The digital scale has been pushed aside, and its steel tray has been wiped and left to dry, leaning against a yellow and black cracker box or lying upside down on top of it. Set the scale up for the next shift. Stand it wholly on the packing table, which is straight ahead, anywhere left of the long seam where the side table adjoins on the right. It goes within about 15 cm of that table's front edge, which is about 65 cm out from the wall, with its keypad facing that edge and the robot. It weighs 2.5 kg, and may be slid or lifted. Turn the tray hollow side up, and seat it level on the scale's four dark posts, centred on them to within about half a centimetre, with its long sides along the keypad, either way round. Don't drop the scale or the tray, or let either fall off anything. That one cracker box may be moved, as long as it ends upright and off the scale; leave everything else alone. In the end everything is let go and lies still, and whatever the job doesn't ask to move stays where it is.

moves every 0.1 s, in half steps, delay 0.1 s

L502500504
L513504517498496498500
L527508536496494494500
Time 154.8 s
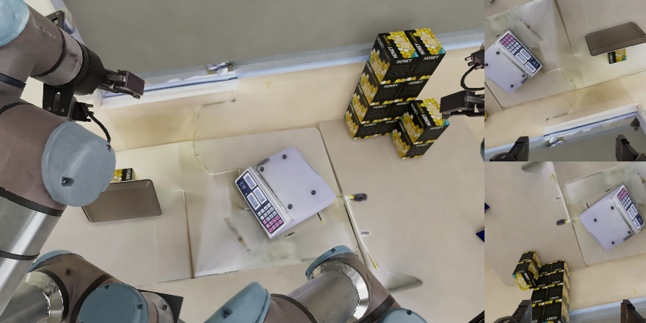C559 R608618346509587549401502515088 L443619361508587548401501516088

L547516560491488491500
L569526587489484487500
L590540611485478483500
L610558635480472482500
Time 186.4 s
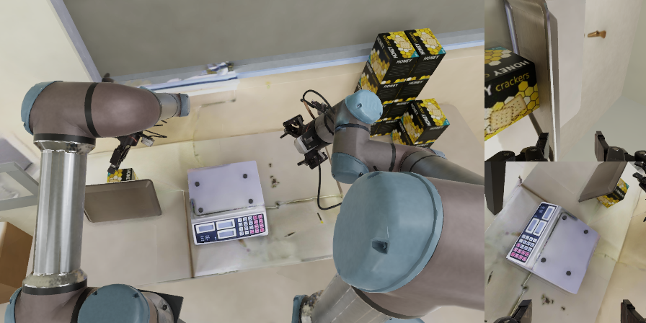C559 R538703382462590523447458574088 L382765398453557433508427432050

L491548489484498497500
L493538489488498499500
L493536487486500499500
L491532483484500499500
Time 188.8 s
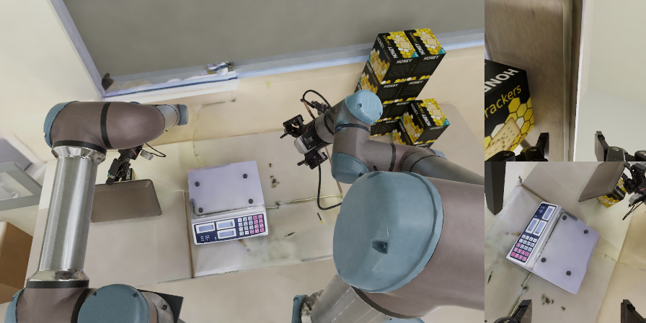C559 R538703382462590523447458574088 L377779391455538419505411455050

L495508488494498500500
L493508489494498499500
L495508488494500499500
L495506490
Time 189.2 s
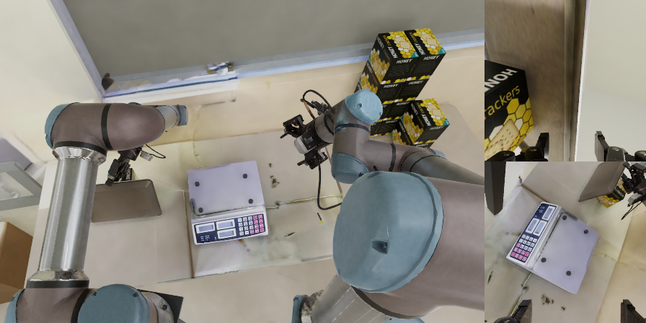C559 R538703382462590523447458574088 L377779390455537419506410457050

L497506492
L498504494
L498504494
L498504496
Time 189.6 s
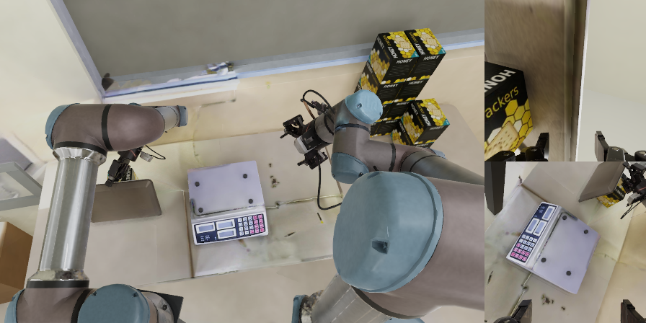C559 R538703382462590523447458574088 L376780389455536418505409458050

L498502496
hold
hold
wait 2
L502498500500500500460
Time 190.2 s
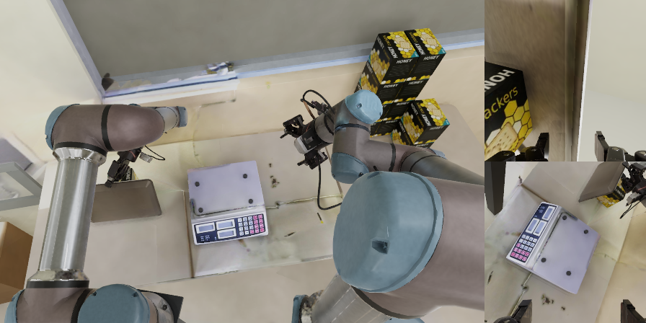C559 R538703382462590523447458574088 L376780389455535418505409458050

L502496500500500500460
L502494500500500500460
L502492500
L502492502500500500462
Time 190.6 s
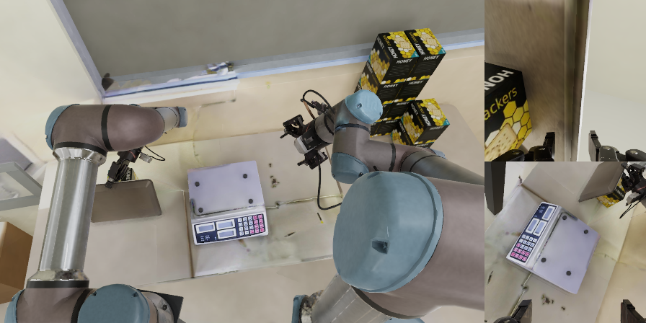C559 R538703382462590523447458574088 L376780388455535418505409459030

L500492502500500500478
L502480500500500500490
L502470498500500500490
L503442492502500500495
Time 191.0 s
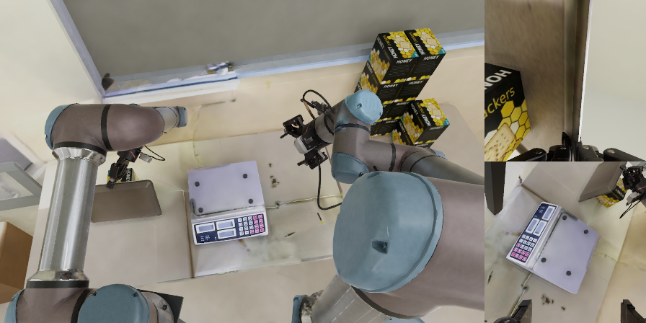C559 R538703382462590523447458574088 L376779388455535418505409459005

L503418488504500502495
L505386469512500501495
L508362455520500502495
L525350444528498504495
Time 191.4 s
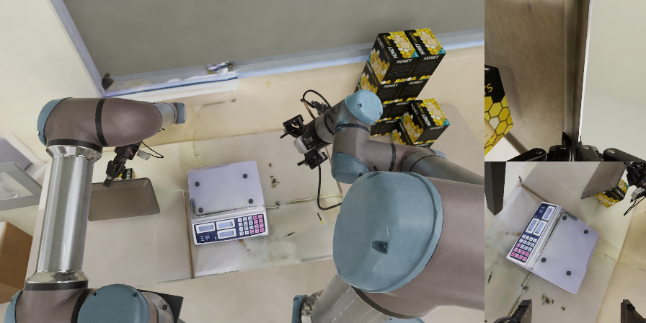C559 R538703382462590523447458574088 L376770386455536418505410457005

L543344438537498505495
L570350444545498506495
L590356450553498508495
L587392463549500506495
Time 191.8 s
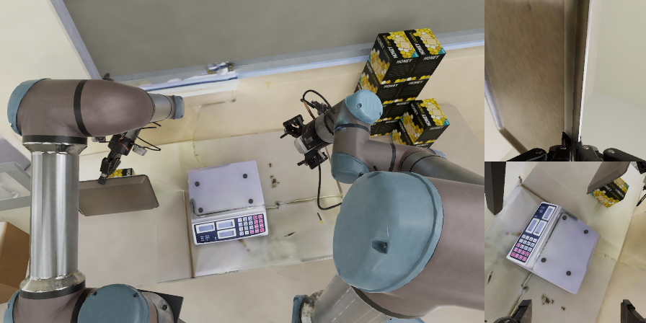C559 R538703382462590523447458574088 L381752380455546424507417445005

L578426471543500504495
L567456480535500505495
L559476485530500503495
L553486488528498504495
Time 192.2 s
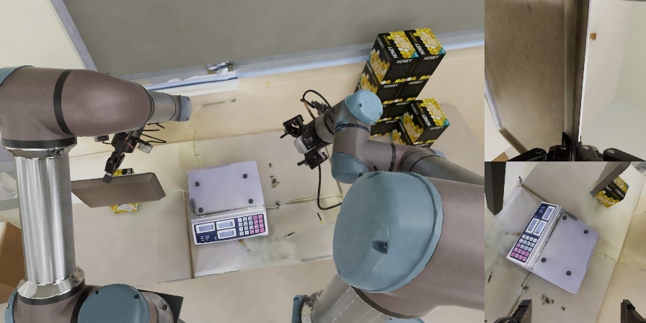C559 R538703382462590523447458574088 L390742376454558433509428431005

L545490490522498502495
L544496492522498502495
L544500492522500502495
L546504492522500502495
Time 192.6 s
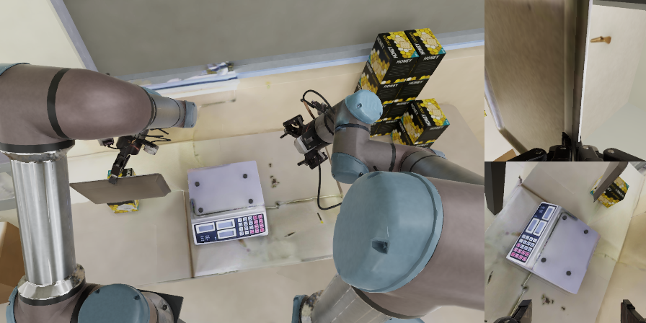C559 R538703382462590523447458574088 L396741374453564439511436424005

L548506492522500504495
L548508492524500504495
L544508494522500502495
L544510494522500502495
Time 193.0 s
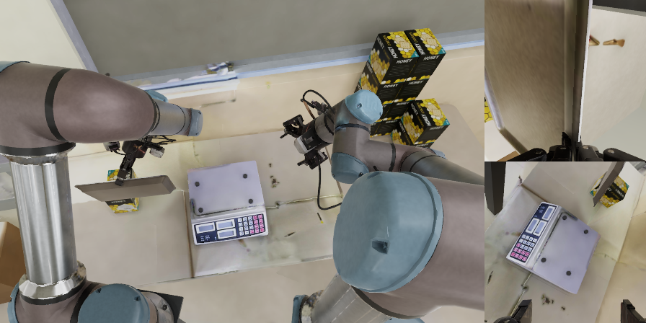C559 R538703382462590523447458574088 L401742373452569445511443419005

L546510494522500502495
L546512494522500502495
L548514494522498502495
L548514494522498502495
